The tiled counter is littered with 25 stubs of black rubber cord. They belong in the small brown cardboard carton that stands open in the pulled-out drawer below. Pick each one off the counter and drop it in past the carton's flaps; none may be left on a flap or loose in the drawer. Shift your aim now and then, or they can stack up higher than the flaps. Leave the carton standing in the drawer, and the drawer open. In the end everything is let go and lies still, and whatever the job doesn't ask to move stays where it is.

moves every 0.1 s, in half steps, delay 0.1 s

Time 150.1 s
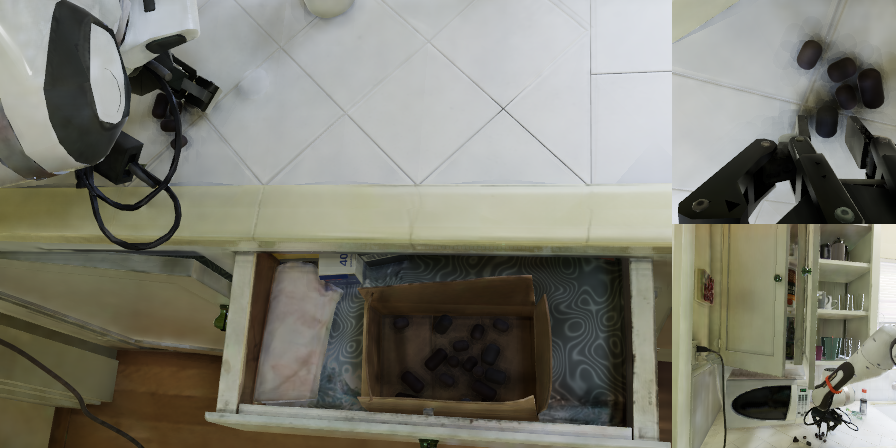C566 R417674348501598520419490557033e426553232

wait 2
R502498498500500498467
R502498498500500498467
R502498498500500498471
R502498498500500498481
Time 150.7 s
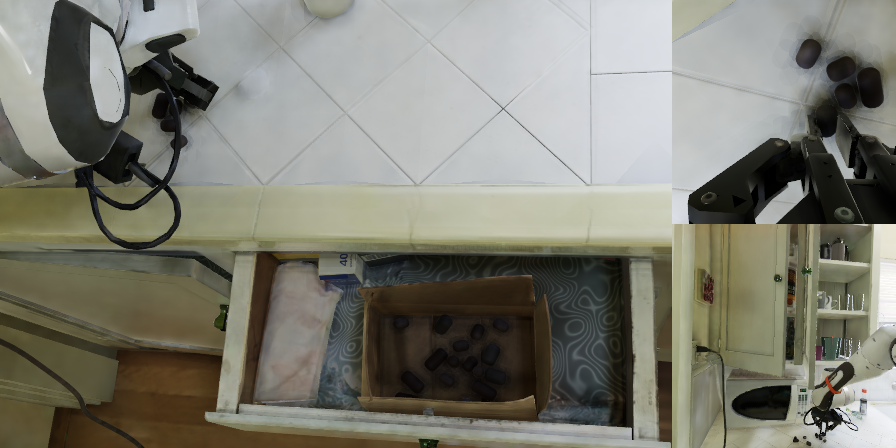C566 R417674348502598520419490557018e426553232

R501484496500500500484
R501468496500500500484
R516440480500500500484
R530414462
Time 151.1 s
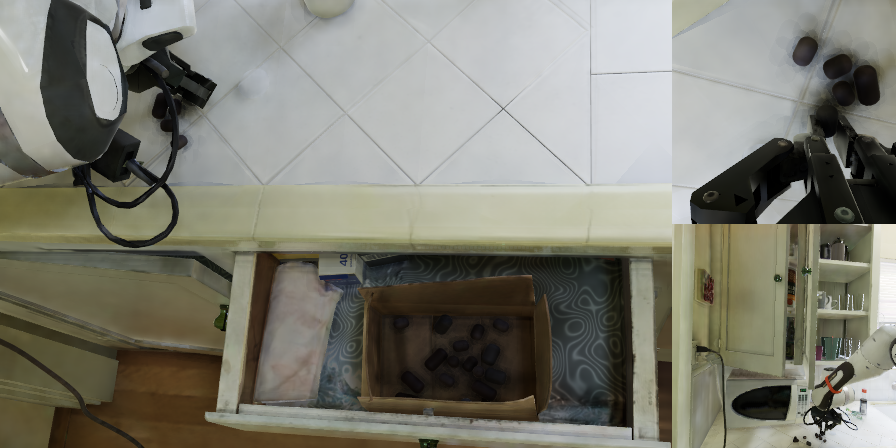C566 R417672349502598521418489557016e427553232

R577416433494498499490
R618426407490498502490
R652454385486496503490
R670474373484492504490
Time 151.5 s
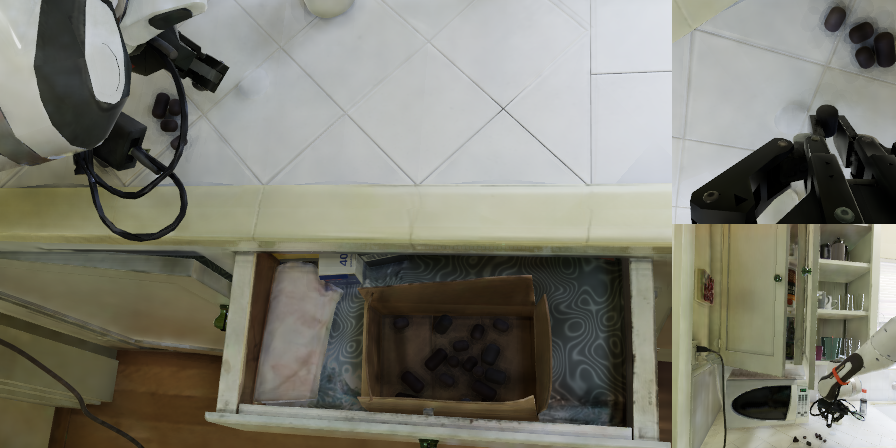C566 R428662345504598521419491558016e431547226

R667490361484490504490
R656496356484488504490
R636498342485486506490
R622496333485486506490
